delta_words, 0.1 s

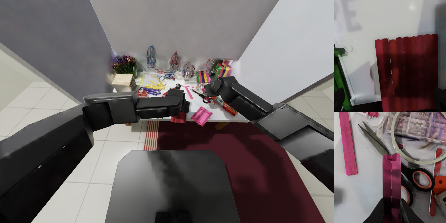R 251 453 396, -7 90 42, 99 0 16, 17. L 47 467 294, 6 97 25, 98 -1 -20, 99. Base. Camera 528, 0 86 51, 100 0 0

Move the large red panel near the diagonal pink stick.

R right 0 tipaway 0 close 5 L right 6 down 4 near 1 ccw 1 open 1 B500500500
